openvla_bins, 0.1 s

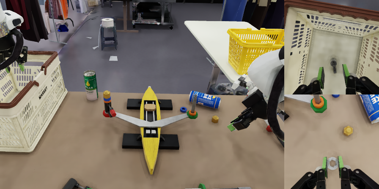R 329 111 778, -38 53 75, 66 -41 63, 27. L -489 -102 829, -11 61 79, 96 -14 24, 43. Camera 585, 2 -83 -56

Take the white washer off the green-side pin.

129 131 129 128 128 128 0 128 128 128 128 128 128 123
